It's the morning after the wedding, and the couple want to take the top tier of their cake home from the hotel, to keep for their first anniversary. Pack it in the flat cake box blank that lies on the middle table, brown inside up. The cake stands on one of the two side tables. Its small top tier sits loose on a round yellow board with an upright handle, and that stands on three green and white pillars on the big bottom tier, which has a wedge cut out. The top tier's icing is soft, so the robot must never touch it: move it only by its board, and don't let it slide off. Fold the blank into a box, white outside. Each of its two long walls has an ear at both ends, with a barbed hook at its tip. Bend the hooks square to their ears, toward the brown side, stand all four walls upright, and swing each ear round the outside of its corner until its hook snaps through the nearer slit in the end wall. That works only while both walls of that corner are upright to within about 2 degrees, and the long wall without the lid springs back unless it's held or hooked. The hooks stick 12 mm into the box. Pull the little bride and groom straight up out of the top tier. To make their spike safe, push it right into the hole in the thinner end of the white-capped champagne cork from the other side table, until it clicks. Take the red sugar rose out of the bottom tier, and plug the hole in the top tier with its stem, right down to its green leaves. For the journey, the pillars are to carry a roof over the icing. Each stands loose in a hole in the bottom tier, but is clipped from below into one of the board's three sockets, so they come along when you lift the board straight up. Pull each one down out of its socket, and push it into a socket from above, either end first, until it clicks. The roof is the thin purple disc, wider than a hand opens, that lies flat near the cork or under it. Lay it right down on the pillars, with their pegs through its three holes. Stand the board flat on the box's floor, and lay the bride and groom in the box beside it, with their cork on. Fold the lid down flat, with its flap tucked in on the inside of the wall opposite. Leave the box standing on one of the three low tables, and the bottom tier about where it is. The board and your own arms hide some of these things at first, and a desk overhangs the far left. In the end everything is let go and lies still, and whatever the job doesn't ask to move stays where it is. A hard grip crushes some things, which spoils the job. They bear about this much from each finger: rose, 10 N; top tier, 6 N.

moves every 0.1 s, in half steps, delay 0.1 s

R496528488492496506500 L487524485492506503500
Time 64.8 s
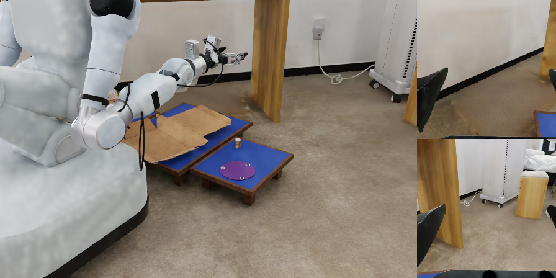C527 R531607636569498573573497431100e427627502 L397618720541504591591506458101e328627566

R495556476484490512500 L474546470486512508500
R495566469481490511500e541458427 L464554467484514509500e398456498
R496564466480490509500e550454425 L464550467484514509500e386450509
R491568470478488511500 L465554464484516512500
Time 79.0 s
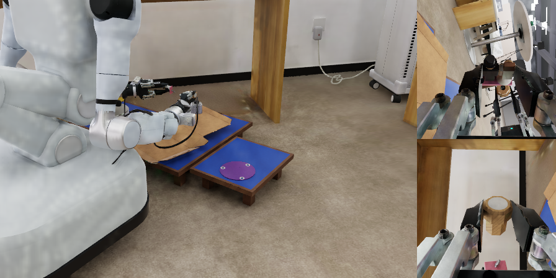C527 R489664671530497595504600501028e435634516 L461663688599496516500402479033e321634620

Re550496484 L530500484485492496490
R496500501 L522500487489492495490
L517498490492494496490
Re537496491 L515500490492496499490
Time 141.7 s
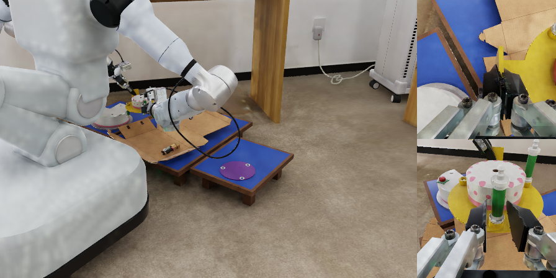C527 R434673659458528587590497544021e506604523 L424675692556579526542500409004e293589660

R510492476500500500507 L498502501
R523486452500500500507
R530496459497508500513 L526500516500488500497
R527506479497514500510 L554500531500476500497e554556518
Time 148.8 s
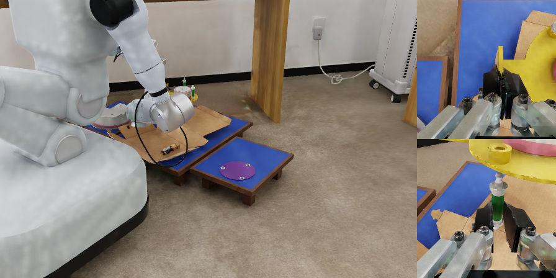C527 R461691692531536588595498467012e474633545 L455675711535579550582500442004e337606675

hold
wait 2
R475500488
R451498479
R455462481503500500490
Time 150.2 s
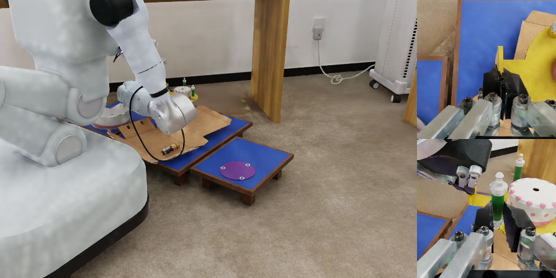C527 R456665690531529590595498468011e476631540 L455675711535579550582500442004e337606675

R523498508
R520500508
R521498509
R520498508
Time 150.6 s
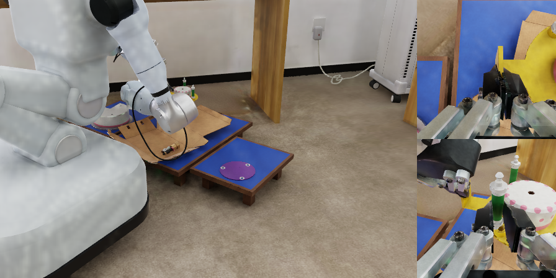C527 R458666692531529590595498468011e477631540 L455675711535579550582500442004e337606675

R516498506
R510498503
R507498503
R506498501
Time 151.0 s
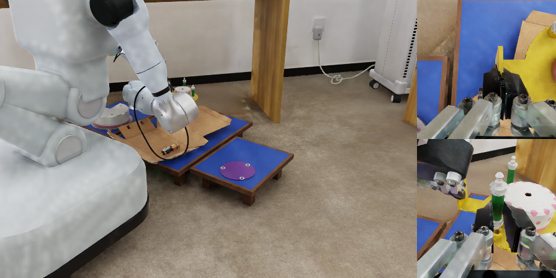C527 R460666692531529590595498468011e478631540 L455675711535579550582500442004e337606675

R506498501
R506498501
R506498501
R504498502
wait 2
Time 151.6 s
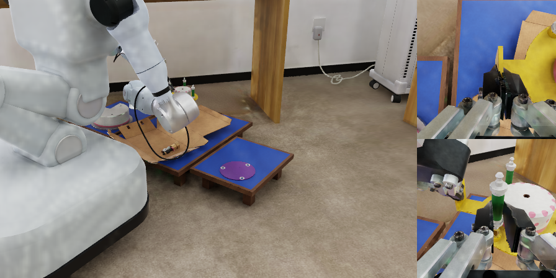C527 R460665692532529590595498468011e478631541 L455675711535579550582500442004e337606675

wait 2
R500504500
R498508501
R498510501
R497510502
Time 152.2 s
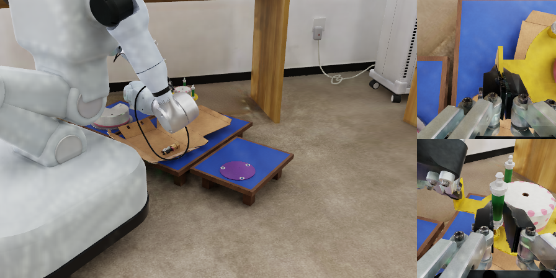C527 R461667692532529590594498467011e478631541 L455675711535579550582500442004e337606675

R496508501
R496506501
R494510499
R494514499
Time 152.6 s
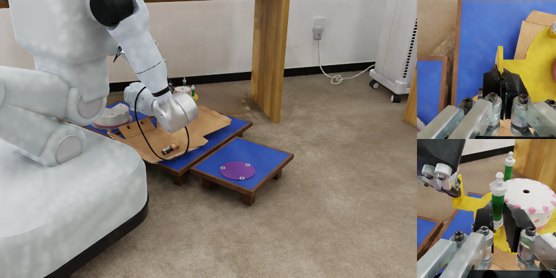C527 R461668693532529590594498467011e477631541 L455675711535579550582500442004e337606675

R493510500
R493510497
R493508497
R493508497
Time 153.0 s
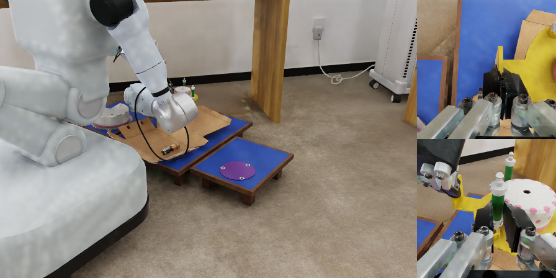C527 R461668693532528590594498467011e477631541 L455676711535580549582500442004e337606675

R495508496
R495508496
R495508496
R495506496
R496506498
R496506498
R496506498
R499504498
R499504498
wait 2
R499494498
R499484498
R499484498
R501480502
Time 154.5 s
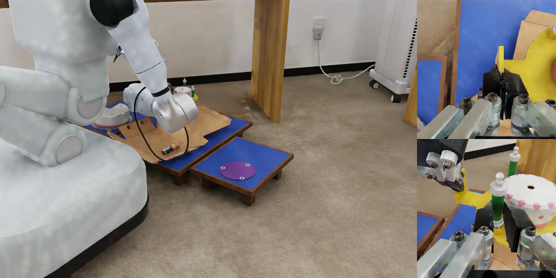C527 R460669692532530590595497468011e477631541 L455675711536579549581499442004e337606675

R500482503 L497504502
R501482504 L497504502
R501482504 L497504502
R501482504 L497502502
R501486504 L497502502
R503492505
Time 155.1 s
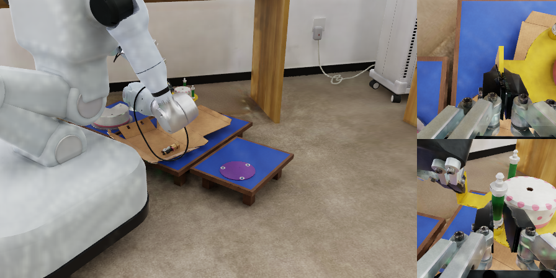C527 R459668692531529590595498468011e477631541 L455675712535579550582500442004e337606675

R505494504 L498504497
R504496502 L498504497
R504496502 L498502497
R504498502 L499502496
R504498502 L499502496
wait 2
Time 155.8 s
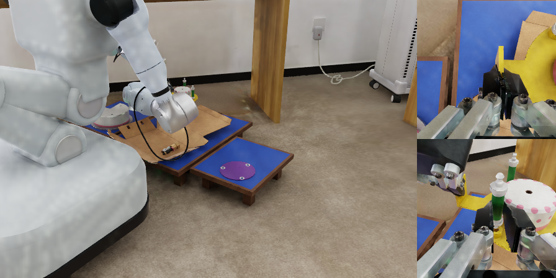C527 R460667692532529590595498468011e477631541 L455675711535579550582500442004e337606675

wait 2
R502502499
R500504497
R500506497
R499508498
R499508498
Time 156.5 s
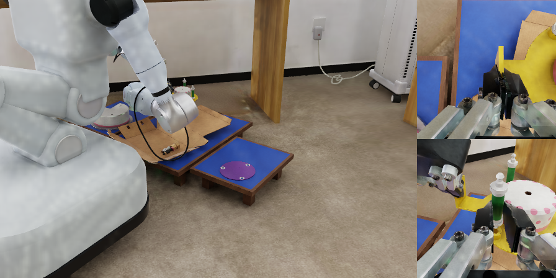C527 R460668692532529590594498467011e477631541 L455675711535579550582500442004e337606675

R496508498
R496510498
R494514499
R493512497
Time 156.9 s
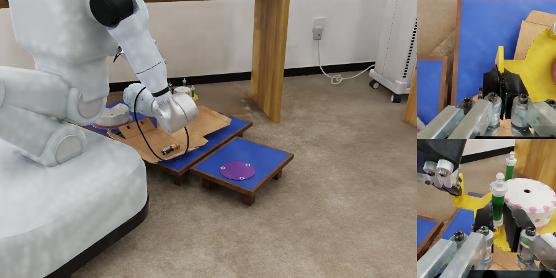C527 R461668692532528590594498467011e477631541 L455675711535579550582500442004e337606675

R493510497
R495510496
R495510496
R495510496
R495510496
R495508496
R495508496
R495508496
R498506497 L504498502
R498506497 L504496502
R499504498 L504496502
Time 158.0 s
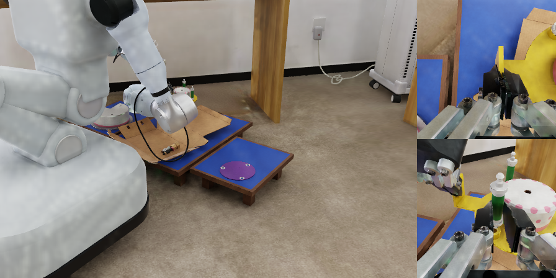C527 R460669692532528590595498467011e477631541 L455676711535580549582500442004e337606675

R499504498 L504496502
L503496500
L503496500
L503496500
R499494498 L503496500
R499484498 L503496500
R500484497
R500482500 L497502502
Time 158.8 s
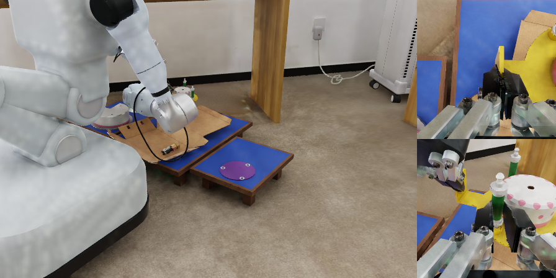C527 R460669691532530590595497468012e477631540 L456675711536579549581499442004e337606675

R498484501 L495504503
R498486504 L493504505
R499486506 L493504505
R499486506 L495504503
R501486504 L495504503
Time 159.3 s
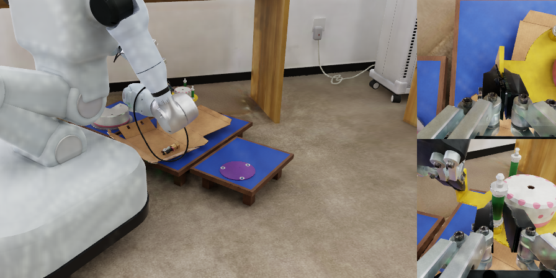C527 R460669691532530590595497468012e477631540 L455675711536579549582499442004e337606675

R501488504 L496502501
R504494502 L499504496
R504494502 L500504493
R504496502 L500504493
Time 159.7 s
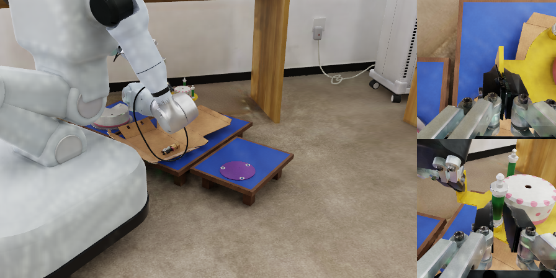C527 R459668691531529590595498468012e477631540 L455675712535579550582500443004e337606675

R504496502 L501504494
R503498500 L499504496
L500502497
hold
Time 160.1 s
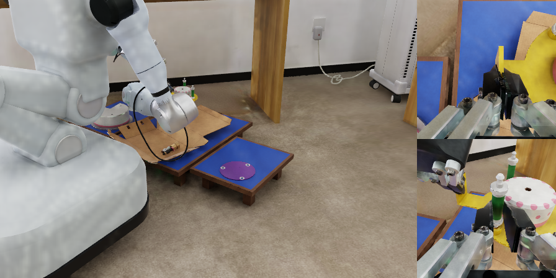C527 R459667691532529590595498468012e477631540 L455675711535579550582500442004e337606675

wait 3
R501502502
hold
R500506500
R498506501
R497510500
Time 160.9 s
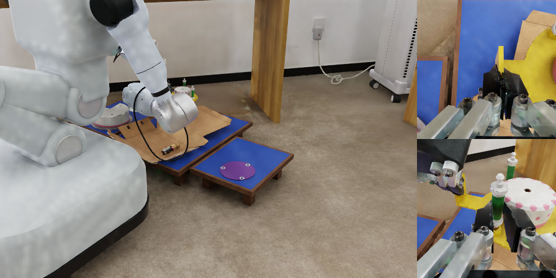C527 R460668692532529590594497467012e477631540 L455675711535579550582500442004e337606675

R497512500
R494510499
R494506499
R494506499
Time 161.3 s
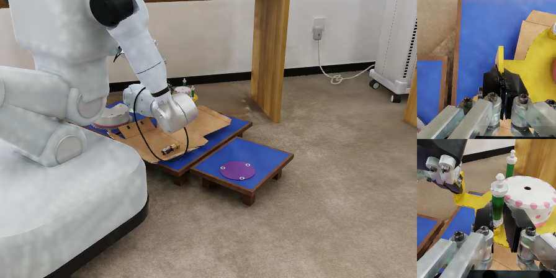C527 R460669692532528590594498467012e477631540 L455675711535579550582500442004e337606675

R496506498
R496506498
R496504498
R496502498
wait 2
R497506500
R499512498
